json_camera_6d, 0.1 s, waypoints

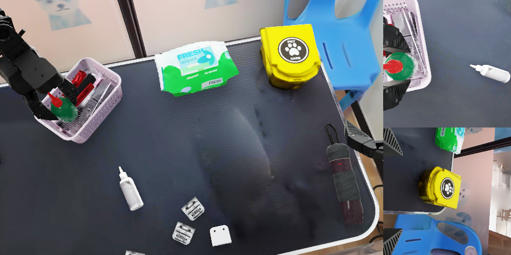R 373 -32 690, -28 -51 81, 93 -34 11, 108. L -297 -47 729, 12 45 89, -71 67 -24, 45. Camera 815, 0 -33 -94
{"right": {"position": [0.373, -0.032, 0.690], "rotation": [-0.221, -0.792, -0.569, 0.933, -0.342, 0.114], "gripper": 0.108}, "left": {"position": [-0.297, -0.047, 0.729], "rotation": [0.699, 0.596, -0.396, -0.705, 0.668, -0.238], "gripper": 0.045}}

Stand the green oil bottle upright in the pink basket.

{"right": {"position": [0.373, -0.032, 0.690], "rotation": [-0.221, -0.792, -0.569, 0.933, -0.342, 0.114], "gripper": 0.108}, "left": {"position": [-0.297, -0.047, 0.733], "rotation": [0.696, 0.597, -0.398, -0.707, 0.666, -0.237], "gripper": 0.000}}
